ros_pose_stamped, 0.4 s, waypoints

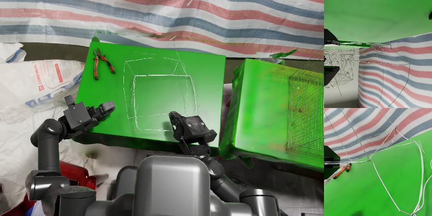R 399 -23 115, 81 47 -36, -53 29 -80, 3. L 439 246 100, 50 -87 -2, 0 -3 100, 33. Camera 59 12 1246, 31 1 -95, 2 -100 -1
right_pose: {position: {x: 0.3992, y: -0.0231, z: 0.1153}, orientation: {x: -0.579, y: 0.589, z: -0.142, w: 0.546}}
right_gripper: {position: 0.0029}
left_pose: {position: {x: 0.4391, y: 0.2458, z: 0.1000}, orientation: {x: 0.692, y: 0.180, z: 0.186, w: 0.674}}
left_gripper: {position: 0.0326}

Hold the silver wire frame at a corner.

right_pose: {position: {x: 0.4056, y: -0.0404, z: 0.1270}, orientation: {x: -0.591, y: 0.561, z: -0.098, w: 0.571}}
right_gripper: {position: 0.0000}
left_pose: {position: {x: 0.4510, y: 0.2259, z: 0.1018}, orientation: {x: 0.690, y: 0.178, z: 0.187, w: 0.676}}
left_gripper: {position: 0.0328}
